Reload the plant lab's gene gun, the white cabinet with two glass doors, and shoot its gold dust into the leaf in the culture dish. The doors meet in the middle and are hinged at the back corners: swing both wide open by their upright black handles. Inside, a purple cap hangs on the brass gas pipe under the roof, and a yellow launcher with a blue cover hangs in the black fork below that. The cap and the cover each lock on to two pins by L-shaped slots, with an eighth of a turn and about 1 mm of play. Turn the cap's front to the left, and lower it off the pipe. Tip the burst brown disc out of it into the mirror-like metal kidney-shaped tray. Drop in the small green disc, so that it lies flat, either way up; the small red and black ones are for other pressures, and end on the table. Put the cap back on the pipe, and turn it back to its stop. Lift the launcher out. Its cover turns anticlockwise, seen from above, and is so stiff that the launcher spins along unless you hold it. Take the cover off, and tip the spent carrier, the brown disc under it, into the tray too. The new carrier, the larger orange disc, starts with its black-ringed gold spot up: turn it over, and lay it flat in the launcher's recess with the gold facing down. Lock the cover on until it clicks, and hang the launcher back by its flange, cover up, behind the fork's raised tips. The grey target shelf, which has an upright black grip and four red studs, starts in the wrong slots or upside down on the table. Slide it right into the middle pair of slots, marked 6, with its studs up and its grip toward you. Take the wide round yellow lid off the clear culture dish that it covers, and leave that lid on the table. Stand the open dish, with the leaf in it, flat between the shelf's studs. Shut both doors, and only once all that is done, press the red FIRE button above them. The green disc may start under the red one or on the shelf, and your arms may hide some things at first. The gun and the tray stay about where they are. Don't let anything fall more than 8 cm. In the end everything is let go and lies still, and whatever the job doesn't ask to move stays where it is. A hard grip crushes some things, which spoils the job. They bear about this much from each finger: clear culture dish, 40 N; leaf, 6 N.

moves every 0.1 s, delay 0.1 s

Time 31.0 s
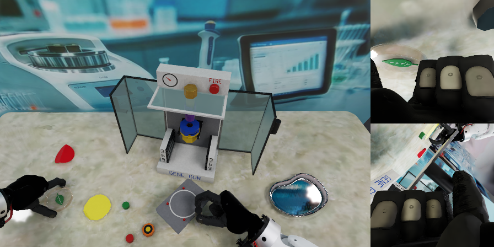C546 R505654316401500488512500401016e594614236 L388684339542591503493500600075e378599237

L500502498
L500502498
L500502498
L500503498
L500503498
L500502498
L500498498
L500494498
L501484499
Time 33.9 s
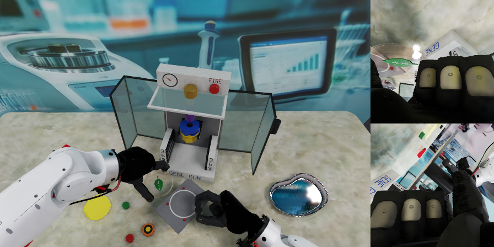C546 R505654316401500488512500401016e594614236 L476659339538591484537501593075e394612253

L532500484501505500490
L522499489500504499490
L514498494
L506497499
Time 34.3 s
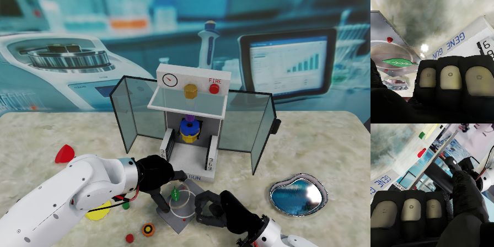C546 R505654316401500488512500401016e594614236 L485659334537591482542502591075e397614253

L504497500
L502497501
L502497501
L502497501
L502497501
L501498501
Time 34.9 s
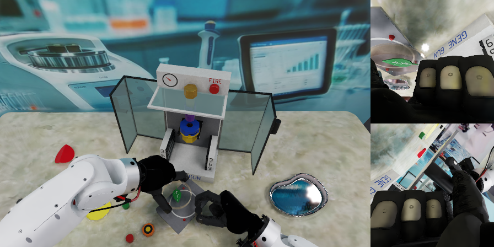C546 R505654316401500488512500401016e594614236 L485659333537591482542501591075e398615254

hold
hold
hold
L502502498501498499490
L503505496502496498490
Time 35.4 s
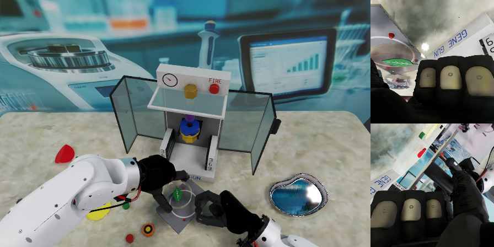C546 R505654316401500488512500401016e594614236 L486659334538591484541499591075e398615253

L506508491501497498490
L506508491500498499490
L506505492500498499490
L505504493
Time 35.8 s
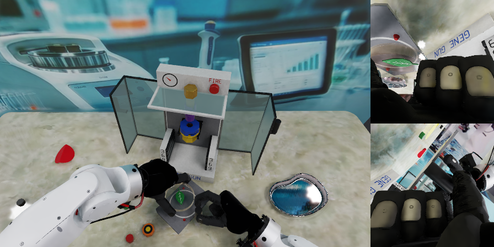C546 R505654316401500488512500401016e594614236 L488661332540591487537497593075e398616250

L506504493
L505503494
L503505496
L501506498
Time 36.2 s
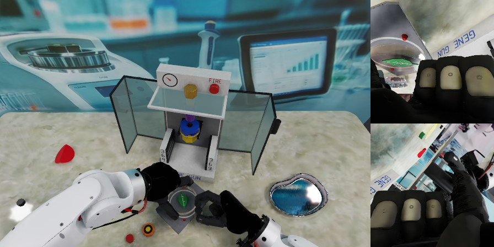C546 R505654316401500488512500401016e594614236 L489662330541591487537497593075e398617249

L500506498499500500521
L500504498499500500521
L500503498499500500512
L500503498
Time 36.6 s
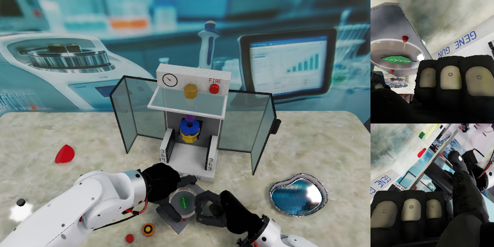C546 R505654316401500488512500401016e594614236 L490662330541590487536497593091e399617249

L500503498
L500502498
hold
hold
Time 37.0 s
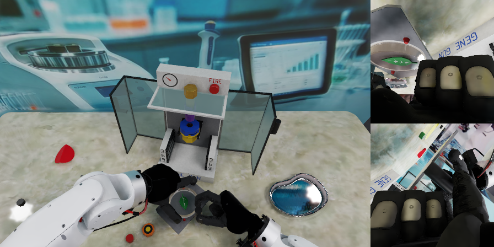C546 R505654316401500488512500401016e595614237 L490663330541590487536498593091e399617249

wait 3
R499499500e503497505
R498499500e508492515
R498499499e512487522
R500501499e510488519
R500502498e505494510
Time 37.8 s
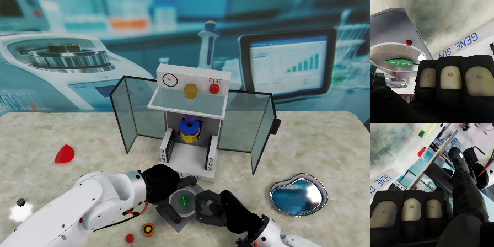C546 R505653316401500488512501401016e597611241 L490663330541590486536498593091e399617249

hold
hold
hold
hold
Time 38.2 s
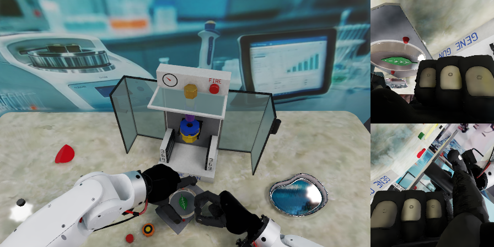C546 R505653316401500488512500401016e598610243 L490663330541590486536498593091e399617249

L499496501
L498492502
L495482504
L492474506
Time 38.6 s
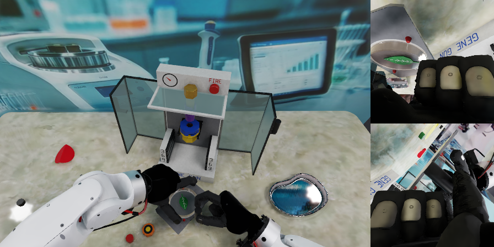C546 R505654316401500488512500401016e598610243 L489661329541590485537499593091e398616249

R499500502500502500490 L485473511501499498500
R498500503500504500490 L480476515500498496500
R494499505500509501490 L468482521499495494494
R491499507500513501490 L461486525498493491494
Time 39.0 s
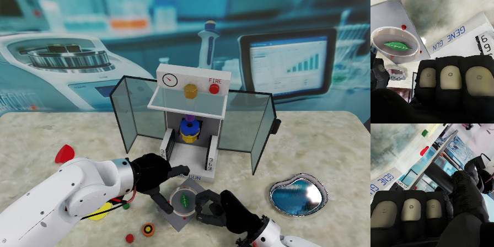C546 R505654318400501496504501400016e597611242 L482651334547587485534498594090e394613249

R487499508499518501490 L456491528497492491494
R486499511499522502490 L457493528497492492500
R483499511500524502490 L465495525498493493500
R483499512500525502490 L473498523498494494500
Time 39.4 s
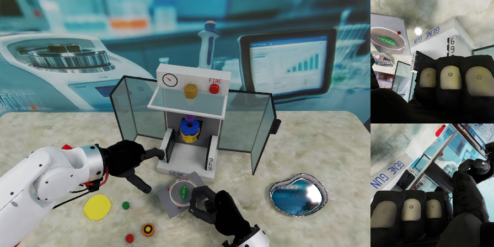C546 R501655324404501527473501404016e590617236 L466648344559580486524499597083e390610249

R484499513499525503490 L485502520498495495495
R484499514499525502490 L493505520499496495495
R486501515500524501490 L501505514499498496500
R487501515500524502490 L501505511499498498500
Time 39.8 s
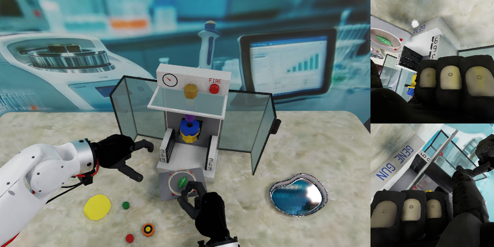C546 R495654330420499560440500420016e573625232 L462650351565575487519500598078e391611251

R490502513499520501490 L501501506
R491501511499516501490 L501499503
R496501508499511501490 L501498502
R496500505500507501490 L500498501
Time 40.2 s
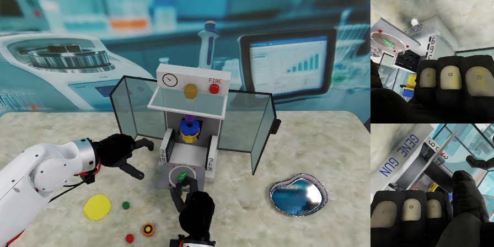C546 R492654335436498577423498436016e558629231 L463651352565575488518500598078e392611252

R499500503500503500490 L500499501
hold
hold
hold
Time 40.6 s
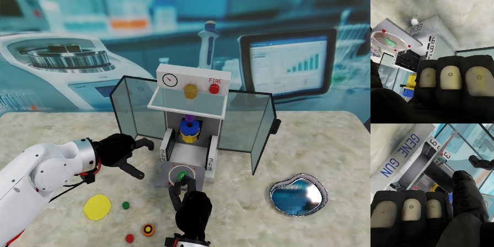C546 R491655335438498579421498438016e555629232 L463651352566575488518500598078e392611252

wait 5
R502500503
R503500507500501501490
R503500509
R501500508
R501500507
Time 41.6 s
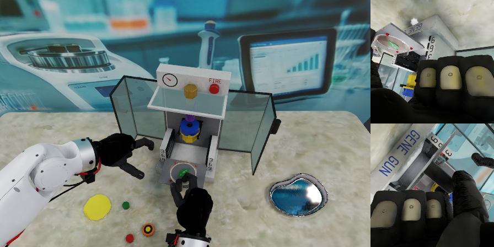C546 R493654338439498579421498439016e554629233 L463651352566575488518500598078e392611252

R501500505
R501500505
R501501506e494500500
R501501505e494500499
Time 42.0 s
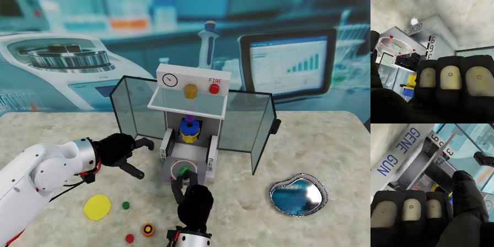C546 R493654341439498579421499439016e554629234 L463651352566575488518500598078e392611252

R501502502
hold
hold
hold
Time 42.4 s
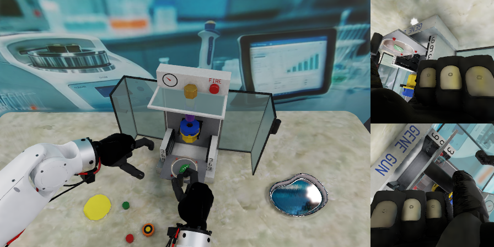C546 R493654341439498579421498439016e553629234 L463651352566575488518500598078e392611252

hold
R500501503
R501501507
R504500517
R506500525
R507499529
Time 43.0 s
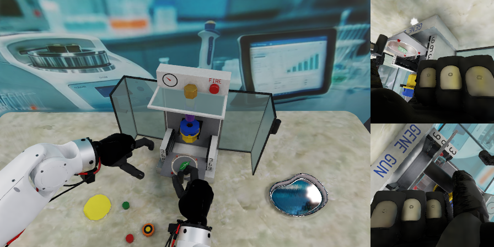C546 R494655347439498579421498439016e552629237 L463651352566575488518500598078e392611252

R506499527
R504499518
R503499515
R503500515
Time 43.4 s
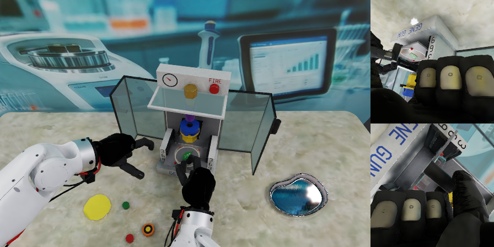C546 R496655355439498579421498439016e551629243 L463651352566575488518500598078e392611252

R503499515
R502499512
R502500510
R502500508
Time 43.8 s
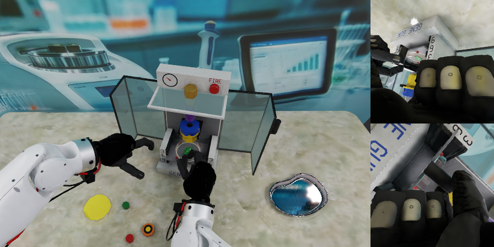C546 R497655360439498579421498439016e550628246 L463651352566575488518500598078e392611252

R502500507
R502500507
R502500508
R501500507
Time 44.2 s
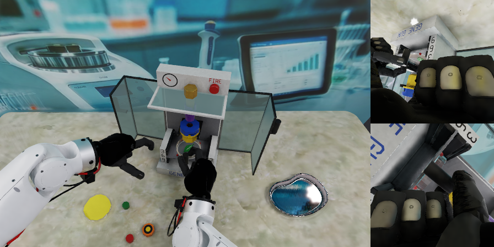C546 R497655362439498579421498439016e550628248 L463651352566575488518500598078e392611252

R501500504501500500516
R500500501501500500516
R500500501500501500511
hold
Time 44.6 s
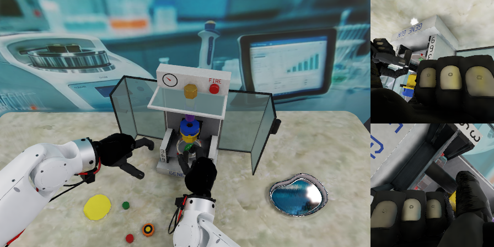C546 R497655363439497579421498439025e549628249 L463651352566575488518500598078e392611252

hold
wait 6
R503500496 L498502498500499500500
R505500493 L496504495500498500500
R511501485 L490510488500495501491
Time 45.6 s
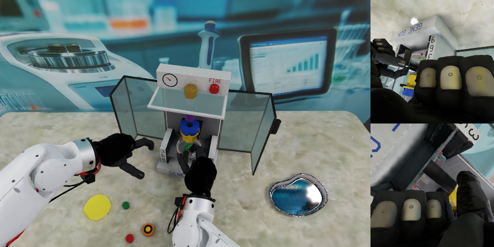C546 R498654362440497580420498440025e551628247 L463651351566574489517500599078e392611250

R515501480 L485513484500493502491
R517496478499499499500 L481519477499490503487
R517488480499498498500 L478522473500488503490
R516474485498496498500 L476527468500488503486
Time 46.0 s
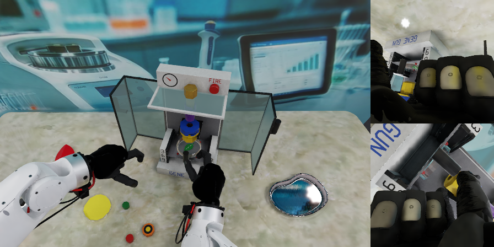C546 R505652355439499579421499439025e560628241 L455658344564577499503499600058e388610239

R516463490497495497500 L476528468499487503490
R515454495498494497505 L481526474499489502492
R513452499497494497505 L487522479499492501495
R507458506497494497505 L494520488499496501500
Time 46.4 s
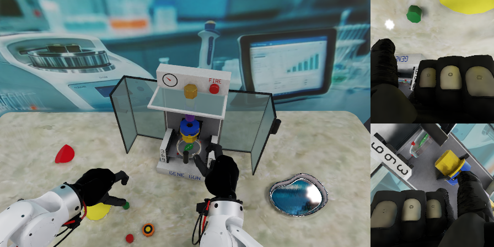C546 R511638353433507574426499433028e573625237 L447668334561578508487500599041e386609228

R502463512498495497500 L499520494
R496472522498495496500 L501516498
R491477529499495497500 L501512499
R490483530499496497505 L501505500
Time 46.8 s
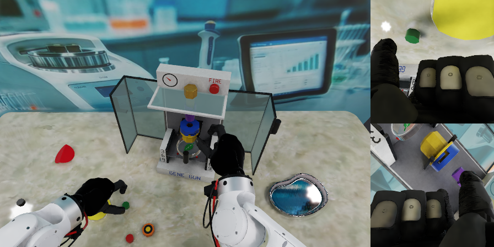C546 R510626361428513568431500428031e579623242 L447674333561579509486500599041e387610226

R491489528498496497505 L501502500
R493493520499497498500
R495495512
R496499505
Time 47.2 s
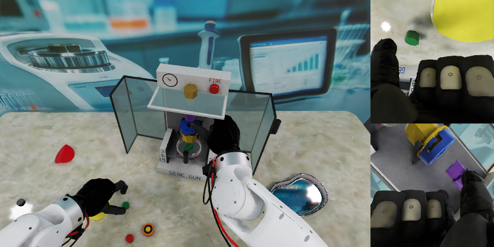C546 R508623369427516566433500426034e578622250 L447675333561579508486500599041e387610226

R497500501
R498501499
R498501499
R498501499
R498501499
hold
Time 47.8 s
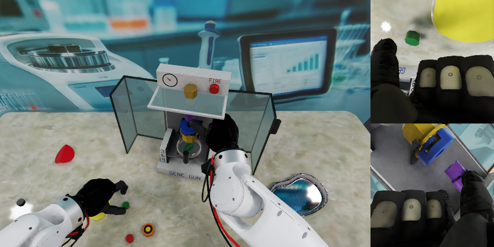C546 R507623370426516566433500425034e577621251 L447675333561579508486500599041e388610226

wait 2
R499501501499498500500 L502502500500498500500
R497501503499495500500 L505504501500497500500
R495501507500491500500 L507510500500497500500
R494501509501489499500 L506513500
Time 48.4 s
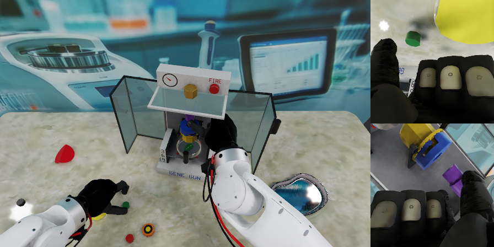C546 R505623371421517559440499420034e579620253 L449677333561579510483500599041e389612226

R498501508501492499500 L503511500
R497501507500491499500 L501507501
R495502506500489500500 L501506501
R497501507500490500500 L501505500
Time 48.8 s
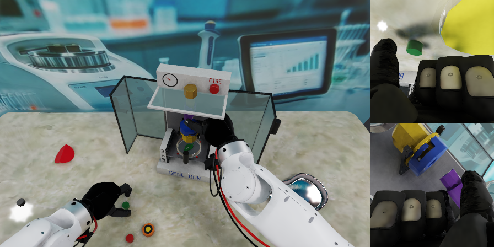C546 R503624373413517547452500412034e581618256 L450680333560579511482500598041e391613226

R498501504500495499500 L500503500
R498501503500494499500 L500501500500499500466
R495501502500490500500 L500500500500499500466
R496501503500490500500 L500500500500500500493
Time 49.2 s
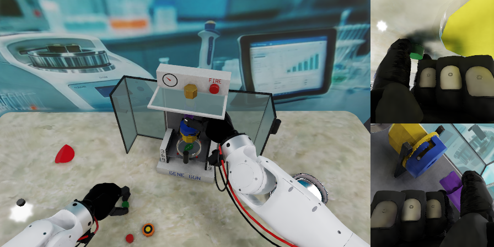C546 R501624375409517537462500407035e583616260 L450681333560579511482500598017e392614226

R497501503500493500500 L499500499500500500493
R497501502500495500500 L499500499500500500493
R499501501500497500471
R501501501500499500471
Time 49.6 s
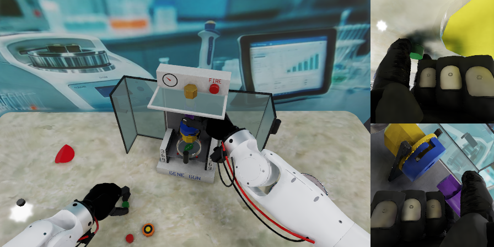C546 R500624376406517530470500405025e583614262 L450681333560579511482500598017e392614226

R500501500500500500487
R500501499500500500487
R500501499500500500487
hold
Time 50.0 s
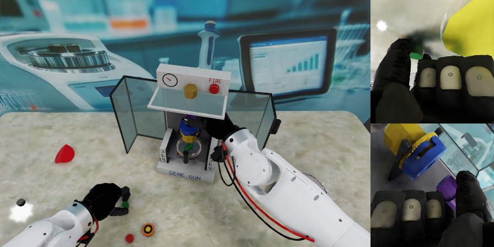C546 R500624376406517530470500405025e583614262 L450681333560579511482500598017e392614226

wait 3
R500500500500502500490
R500500500500504500490
R499500500500509500490
R499500501500514500490
R498499500500516500490
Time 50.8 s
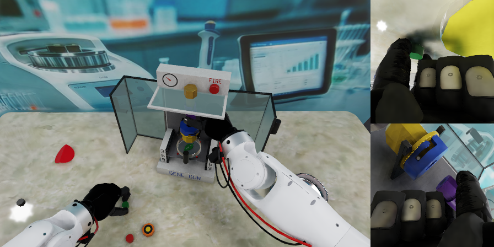C546 R500624376411517541458501409025e580616261 L450681333560579511482500598017e392614226

R499499500500517500490
R499499499500518501490
R498499499500518501490
R498499500500518501490
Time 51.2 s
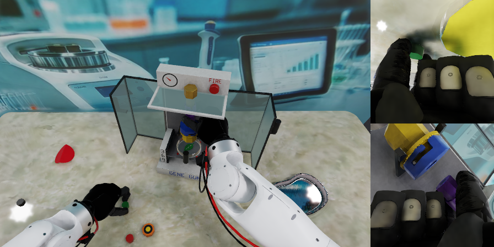C546 R500625376424518563436501423024e571621258 L450681333560579511482500598017e392614226

R498500500500517501490
R499500500499517501490
R499500500499518501490
R499500500500517501490
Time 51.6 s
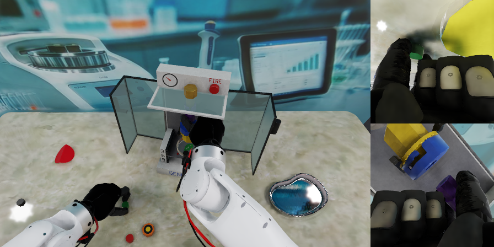C546 R500624376443517580419501442024e558625256 L450681333560579511482500598017e392614226

R499500501500515501490
R499500501500511500490
R499500501499507500490
R499500500499503500490
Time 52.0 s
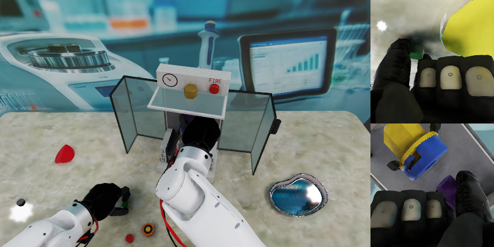C546 R500625376457517588410501456024e548626256 L450681333560579511482500598017e392614226

hold
hold
hold
R500502501
R501505501
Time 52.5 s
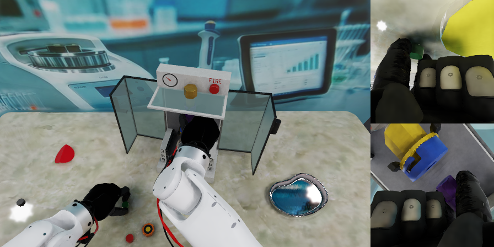C546 R500625376457518589410500457024e546626256 L450681333560579511482500598017e392614226

R501509500
R501511500
R501511500
R501509500
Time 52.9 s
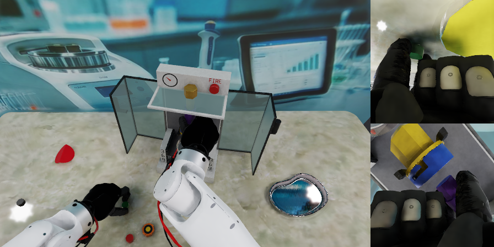C546 R500629376457518588410500456024e546626255 L450681333560579511482500598017e392614226

R502504500
R502501501
R503499496
R504499491
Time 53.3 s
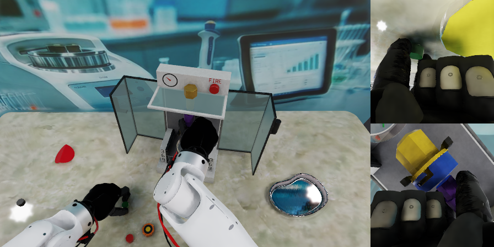C546 R500630376457518588410500456024e546626254 L450681333560579511482500598017e392614226

R507499480
R508500472
R510501464500499498490e517507468
R512501459499497496490e525506465
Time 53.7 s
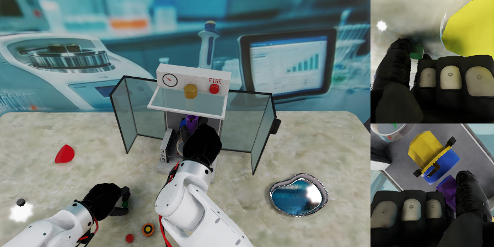C546 R502629366457518588410502456024e552628246 L450681333560579511482500598017e392614226

R515503458498495493490
R516502459498494491490
R523504466497493490490
R529507472497492489490
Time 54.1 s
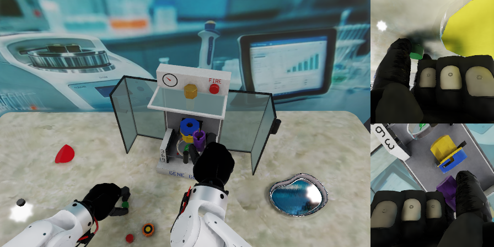C546 R508632350452527583415510448024e568626236 L450681333560579511482500598017e392614226

R542512480497490486490
R550516485496489484490
R557518493497490483490e559464487
R558517498497490484490e551461489
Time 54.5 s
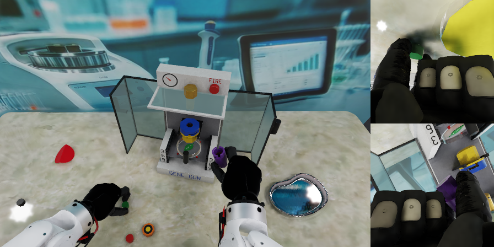C546 R526638343447542573428523434024e591615231 L450681333560579511482500598017e392614226

R559519501497491484490
R559518503497490484490
R559521504496490484490
R560521505497491484490
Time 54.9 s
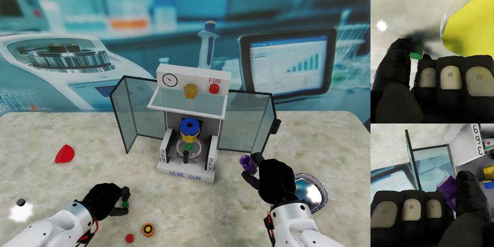C546 R548647343446557562446533423024e607600229 L450681333560579511482500598017e392614226

R560521505497491484490
R560521505497491484490
R560519506497491484490
R560519506497491484490
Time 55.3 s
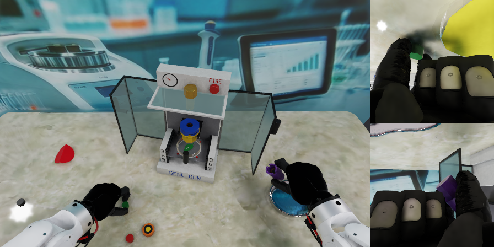C546 R570656344451571551465538414024e615588232 L450681333560579511482500598017e392614226

R561519506497491484490
R561520506497491483490
R556516506498493479490
R551513506500495475490
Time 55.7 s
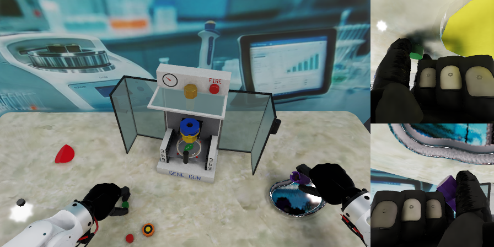C546 R593665345465584541488539409024e616584235 L450681333560579511482500598017e392614226

R536508505502496473490
R527505504503498472490
R514500503504499472490
R508498502504499473490
